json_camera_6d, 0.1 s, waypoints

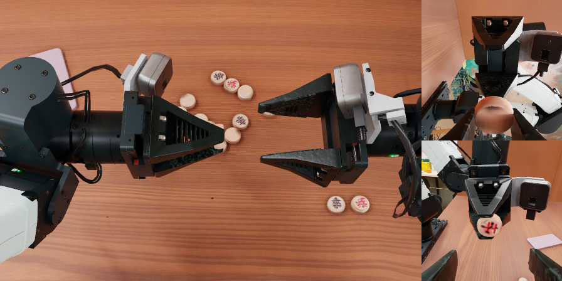R 66 -9 515, -100 1 1, 0 -93 38, 57. L 1 -2 514, 100 1 1, 1 -36 -93, 23. Camera 707, 0 -44 -90
{"right": {"position": [0.066, -0.009, 0.515], "rotation": [-0.011, -0.377, -0.926, -0.004, -0.926, 0.377], "gripper": 0.057}, "left": {"position": [0.001, -0.002, 0.514], "rotation": [0.011, -0.934, 0.356, 0.013, -0.356, -0.934], "gripper": 0.023}}

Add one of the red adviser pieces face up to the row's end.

{"right": {"position": [0.026, -0.005, 0.513], "rotation": [-0.007, -0.353, -0.936, -0.004, -0.936, 0.353], "gripper": 0.057}, "left": {"position": [0.001, -0.002, 0.514], "rotation": [0.013, -0.932, 0.362, 0.010, -0.361, -0.932], "gripper": 0.000}}
